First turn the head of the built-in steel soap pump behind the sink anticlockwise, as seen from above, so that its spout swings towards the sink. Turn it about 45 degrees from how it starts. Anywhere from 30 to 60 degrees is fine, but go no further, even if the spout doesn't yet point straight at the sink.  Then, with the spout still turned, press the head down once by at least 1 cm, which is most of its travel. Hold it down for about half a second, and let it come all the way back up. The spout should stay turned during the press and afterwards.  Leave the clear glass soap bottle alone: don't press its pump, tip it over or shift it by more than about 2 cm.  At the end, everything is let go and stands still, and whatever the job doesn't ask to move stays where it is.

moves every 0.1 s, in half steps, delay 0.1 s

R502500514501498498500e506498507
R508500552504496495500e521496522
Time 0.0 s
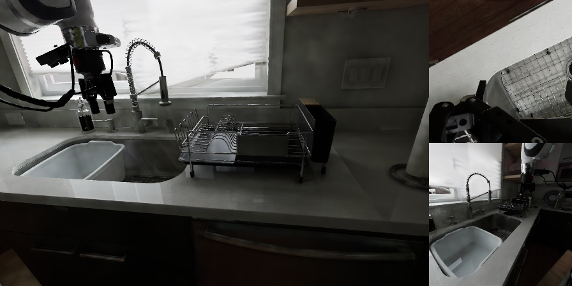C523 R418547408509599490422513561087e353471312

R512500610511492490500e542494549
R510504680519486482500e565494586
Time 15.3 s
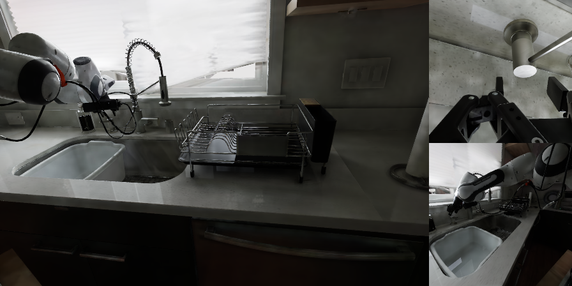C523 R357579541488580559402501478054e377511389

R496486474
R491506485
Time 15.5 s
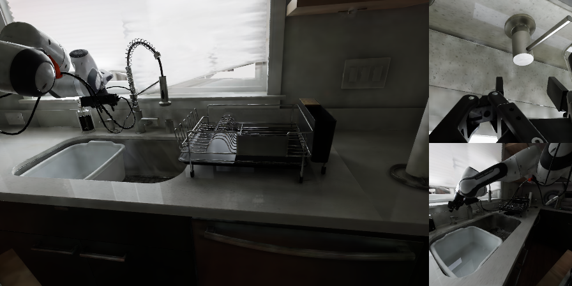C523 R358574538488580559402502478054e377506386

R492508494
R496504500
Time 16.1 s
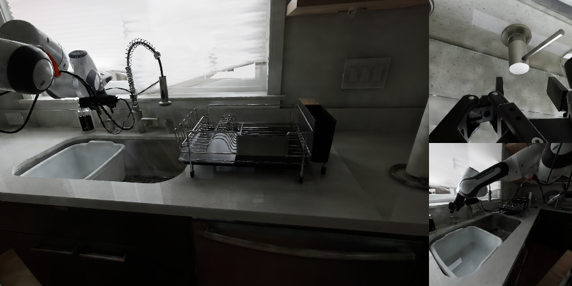C523 R357576536488581557403501478054e378505385

R495492506
R495492506
R495492506
R497492507
R497492507
R498492505
R499494506
R499494506
R499494506
R498494505
R498494505
R499496506
R499496506
R499496506
R499496506
R499496506
R499496506
R499498506
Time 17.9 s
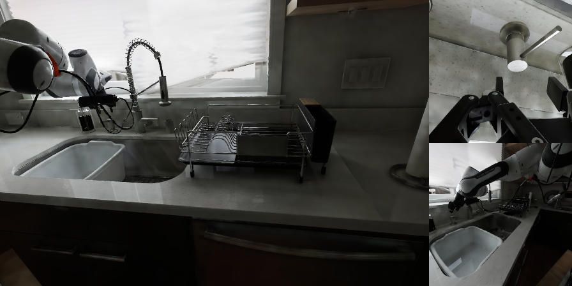C523 R357575536487581557403501478054e378505385

done
